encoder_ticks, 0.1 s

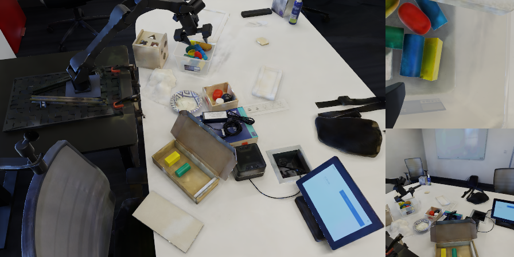R joints 22 147 124 -42 4 -44, 549 211 168, 41 9 -91, 84 -44 33, 84. Camera 243 -975 1045, 14 60 -79, 97 -22 1
2301,3716,3453,1566,2093,1549,84

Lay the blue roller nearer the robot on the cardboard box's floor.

2304,3737,3493,1551,2092,1541,86
